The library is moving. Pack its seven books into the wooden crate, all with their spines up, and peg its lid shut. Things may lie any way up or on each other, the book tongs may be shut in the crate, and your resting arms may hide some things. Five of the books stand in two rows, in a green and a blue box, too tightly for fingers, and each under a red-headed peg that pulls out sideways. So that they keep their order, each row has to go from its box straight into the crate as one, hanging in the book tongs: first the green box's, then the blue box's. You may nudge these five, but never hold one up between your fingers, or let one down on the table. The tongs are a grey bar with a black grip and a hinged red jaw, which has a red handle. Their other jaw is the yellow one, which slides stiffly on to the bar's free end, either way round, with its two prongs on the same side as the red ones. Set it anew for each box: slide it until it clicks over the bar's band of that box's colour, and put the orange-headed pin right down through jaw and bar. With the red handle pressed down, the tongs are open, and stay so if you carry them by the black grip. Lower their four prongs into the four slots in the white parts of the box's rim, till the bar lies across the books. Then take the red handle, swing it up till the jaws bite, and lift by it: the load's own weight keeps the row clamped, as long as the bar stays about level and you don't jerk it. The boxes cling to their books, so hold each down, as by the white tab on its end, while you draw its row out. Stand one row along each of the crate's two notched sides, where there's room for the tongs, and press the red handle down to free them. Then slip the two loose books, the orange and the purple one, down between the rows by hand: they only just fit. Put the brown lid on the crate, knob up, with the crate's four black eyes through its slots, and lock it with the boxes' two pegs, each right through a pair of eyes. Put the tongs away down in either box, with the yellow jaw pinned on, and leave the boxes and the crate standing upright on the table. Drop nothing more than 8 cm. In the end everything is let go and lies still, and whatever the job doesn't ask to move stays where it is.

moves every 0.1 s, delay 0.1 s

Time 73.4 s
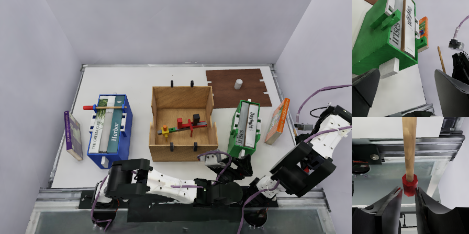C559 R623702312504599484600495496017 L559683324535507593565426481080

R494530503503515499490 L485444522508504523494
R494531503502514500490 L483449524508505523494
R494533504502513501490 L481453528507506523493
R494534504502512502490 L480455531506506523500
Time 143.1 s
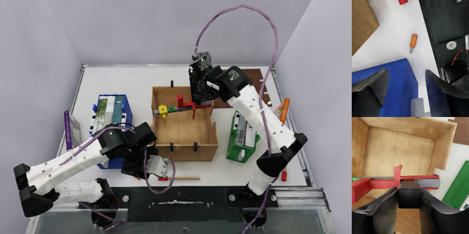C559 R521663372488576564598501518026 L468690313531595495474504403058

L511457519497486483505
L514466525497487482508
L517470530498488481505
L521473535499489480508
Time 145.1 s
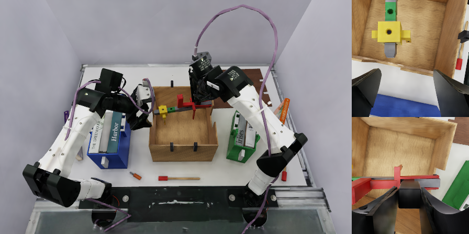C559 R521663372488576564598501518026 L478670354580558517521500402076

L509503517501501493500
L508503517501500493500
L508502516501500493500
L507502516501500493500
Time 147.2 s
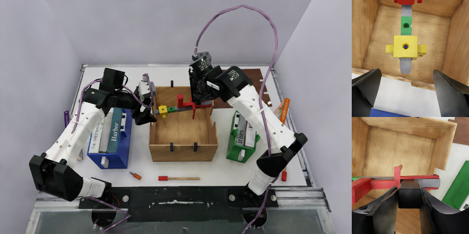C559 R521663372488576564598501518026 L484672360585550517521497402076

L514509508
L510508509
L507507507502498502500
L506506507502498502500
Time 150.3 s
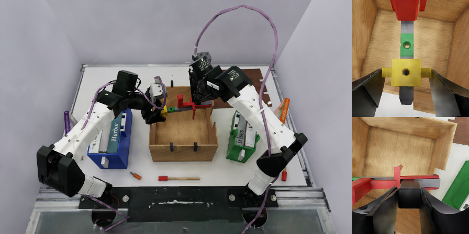C559 R521663372488576564598500518026 L491677363584551517521498402062

L499497501501500500494
L499497502501500500495
L499497502501500500494
L499497502501500500495
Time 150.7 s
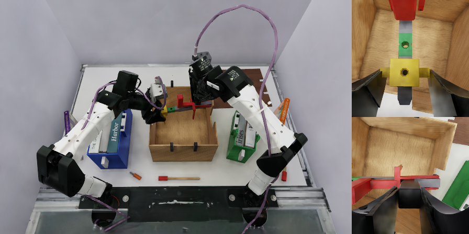C559 R521663372487575564598501518026 L490678363584551517521497402060

L500497502501500499495
L500497502501500499507
L501497502
L501498501
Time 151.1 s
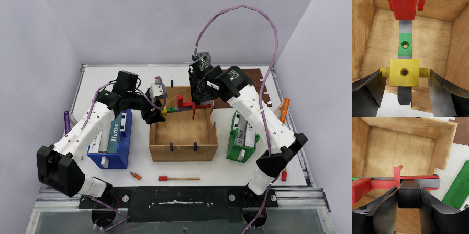C559 R521663372487576564598501519026 L490677362584551517521497402060

L502498501
L501498501
L501498501
L501498501
L502498501
L502498501
L501498501
L501498502
L501498501
L501498501
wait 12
R496501498499499502490 L502499499
R492501497498498504490 L502499498
R485499496498497507490 L504497498501502499500
R479498495498495510490 L505496499502502498500
R475496494498495512490 L506494499502503497500
R470495494498494514490 L507493499503503497500
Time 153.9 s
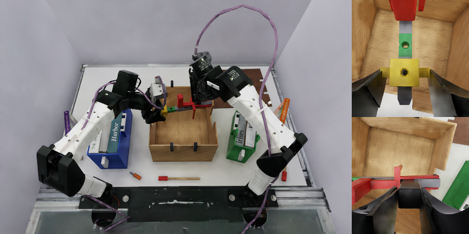C559 R521663373487575564598501518026 L491677363584551517521498402060

R481498495498496509490 L506496500501502498500
R494500497499498502490 L503503501499499501500
R498501497 L502505500498499502500
R503502499500500498490 L504506501498498503500
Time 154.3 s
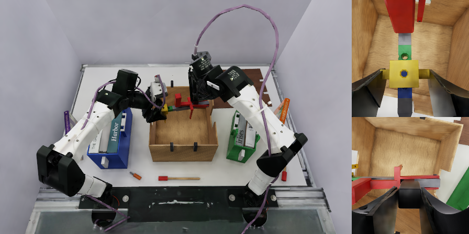C559 R519663373484575564598505519026 L492675363586549517520499402060

R508502500500500495490 L505506501498498503500
R507502499500500496490 L505506500499498503500
R507503499500500496490 L506506500499498503500
R505502499500500497490 L507505501499498503500
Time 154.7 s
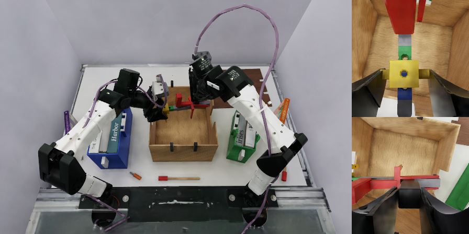C559 R520663373486575565598503518026 L493676364586549516519499402060

R505502499500499497490 L508505501499498502500
R504502499 L509504501499498502500
R503502498 L510504501499498502500
R502502498 L510503501499497502500
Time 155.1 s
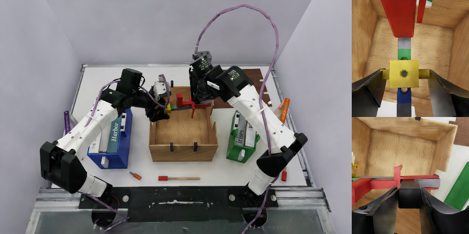C559 R521663373487575565598502518026 L495676365586549516519499402060

R502502498 L511503501499497502500
R502502498 L510503501499497502500
R502502498 L507502501499498502500
R501502498 L505502501499498502500
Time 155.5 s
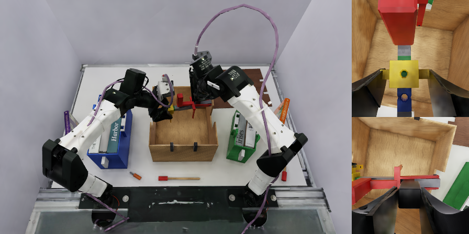C559 R521663373487575565598501519026 L498677365586549516519498402060

R501502498 L502502501500498502500
R500502498 L501502500500497502500
R499502499 L500502500500497502500
R499502499 L500502500500497502500
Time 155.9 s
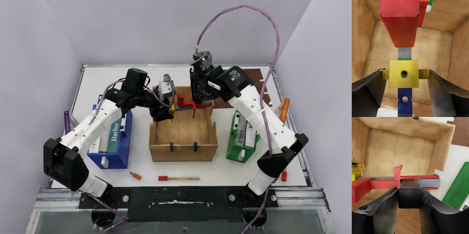C559 R522663373487575565598501518026 L498677365586549516519498402060

R499502499 L500501500500498502500
R499502499
hold
hold
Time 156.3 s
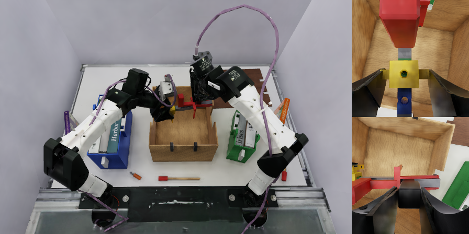C559 R522663373488575565598500518026 L499677365585551517521498402060

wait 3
L500499501
L501499501
hold
hold
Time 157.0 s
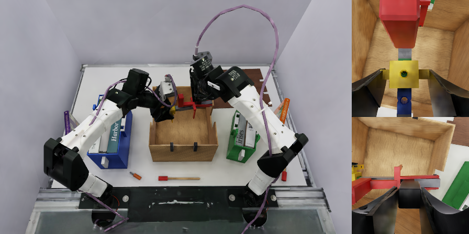C559 R522663373488575565598500518026 L499677365584551517521498402060

hold
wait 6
L503500501
L504500501
L503500501
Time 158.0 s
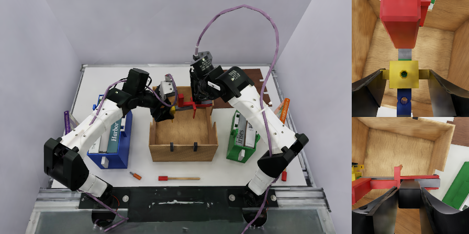C559 R522663373488575565598500518026 L499677365584551517521498402060

L502500501
hold
hold
L503500501
L504501501
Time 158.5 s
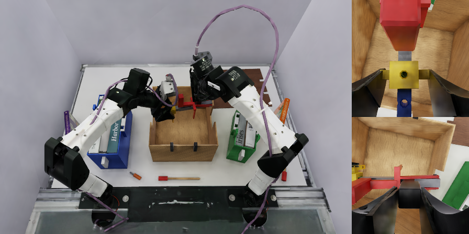C559 R522663373487575565598501518026 L500677365584551517521497402060

L503501502
L502500502
L502500502
L501500502
L501500502
L501500502
hold
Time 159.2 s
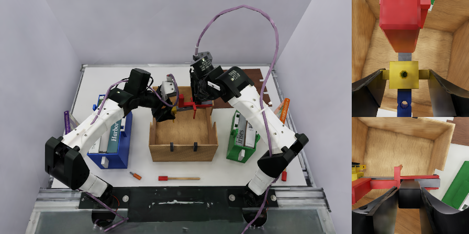C559 R522663373488575565598500518026 L500677365584551516521497402060

L501500501501499500522
L500500501501499500522
L498502500500499501517
R500497504 L493508496496499503500
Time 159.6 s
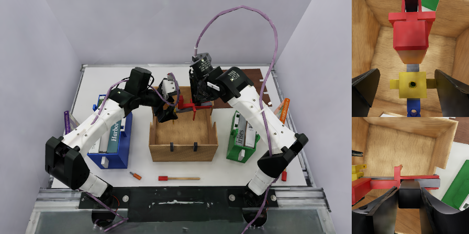C559 R521664372487576563598500520026 L502675366586548518520501402081

R501497504 L492509496496499503500
R501497504 L493509495496499503500
R501497504 L494509494496499503500
R501497504 L483502492496499503500
R501497504 L472495490496500503500
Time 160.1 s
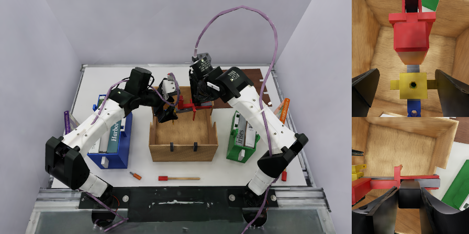C559 R521664372487576563598501520026 L502676366585549518520500402081

R500497504 L459492488497500502500
R500497503 L454489486
R500498503 L457490486501503499500
R500498502 L461492477500504502500
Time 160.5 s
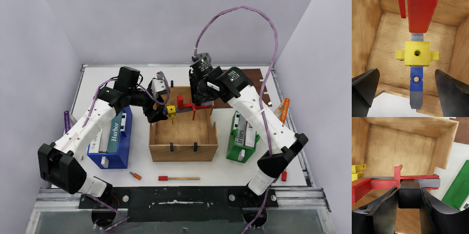C559 R521664372487576564598501520026 L488673366583551522526500403081

R500498502 L465495469498505505500
R499498502 L467497464497505508500
R500498502 L473495457497505512495
R500498502 L478493452497505516495
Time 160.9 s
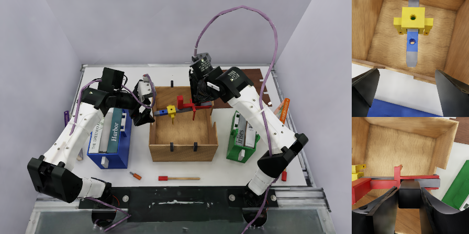C559 R521664372487576564598501520026 L477671359580557521525501403081

R500498502 L484496455497505516494
R500498502 L490503452496506519494
R499498502 L493511450495508521495
R499498502 L495513456495507519495
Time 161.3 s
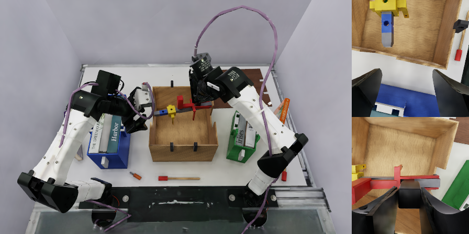C559 R521664372487576564598500520026 L475668346571568517519505402072

R499498502 L493514456495508519494
R500498502 L490514457496508519495
R499497501 L491513459497508517494
R499497501 L487514457497509519494
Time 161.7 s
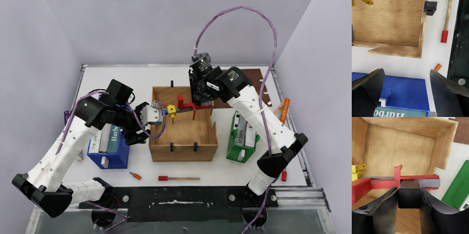C559 R521664372487576564598500519026 L475672333560579508507506400066

R499498501 L483516457496509520494
L484515466495507517495
L482519467495507520494
L480521467496508522495
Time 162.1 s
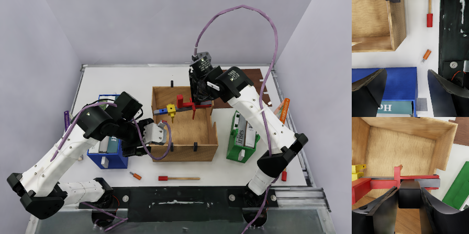C559 R521663372487575565598501519026 L472674323549587503496506400058

L481528465498512525494
L481533466498513527500
L480541473500512528494
L481545479502512527500
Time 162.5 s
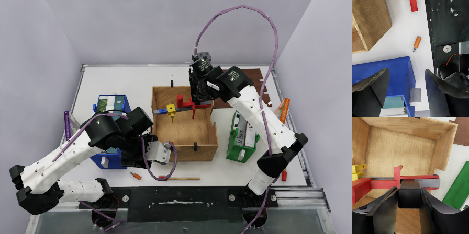C559 R521663372487575565598501519026 L470680312531595498478505403052

L483551485504510526494
L485553491506509525494
L490543496506506519495
L493542501507506517500
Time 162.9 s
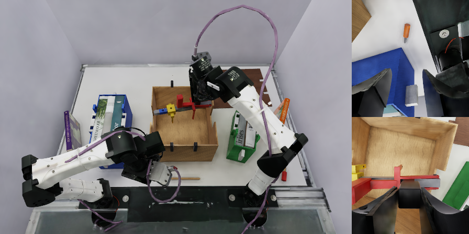C559 R521663372487575565598501519026 L466694307508600499464502407045

L493544503508506517500
L493538502506504515500
L491538504506504515500
L492534507505503513500
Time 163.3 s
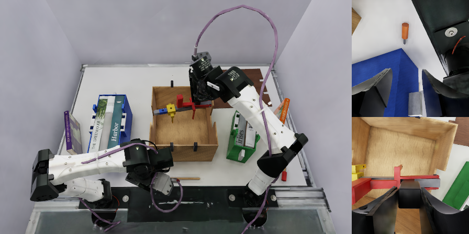C559 R521663372487575565598501519026 L465704308497600504459503409045

L490534507505504513500
L490528505504503512500
L490524504503504511500
L489520503502504510500
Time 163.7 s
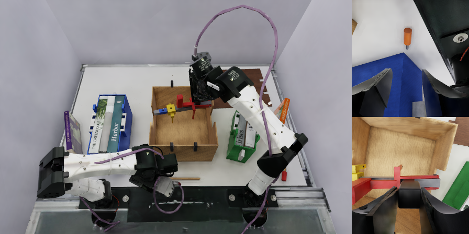C559 R521663372487575565598501519026 L465712310490599509457504410045

L487519503502504511500
L486518502501504511500
L487516501501504511500
L487515501501504511500
